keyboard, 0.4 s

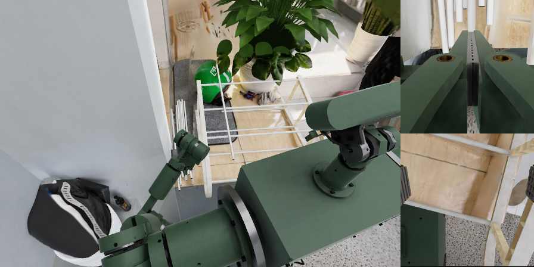R 548 810 634, -11 95 29, 94 0 35, 85. L -72 924 506, -2 99 15, 99 0 10, 0. Camera 1046, 0 78 63, 100 0 0

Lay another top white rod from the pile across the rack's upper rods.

L> d1 f35 w1 k3 z17
